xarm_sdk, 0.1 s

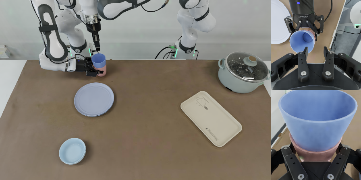R 281 -208 60, -22 90 -39, 97 23 0, 75. L 236 -218 193, 6 1 -100, -97 -22 -6, 45. Camera 1036 -37 902, -57 4 -82, 3 100 3
right.set_servo_cartesian([281.5, -207.9, 59.7, -179.8, -67.0, 103.3])
right.set_gripper_position(727)
left.set_servo_cartesian([235.6, -217.9, 192.8, -176.3, 0.0, -77.3])
left.set_gripper_position(441)

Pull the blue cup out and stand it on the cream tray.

right.set_gripper_position(336)
left.set_servo_cartesian([238.2, -224.6, 188.6, -175.0, 0.1, -76.7])
left.set_gripper_position(442)
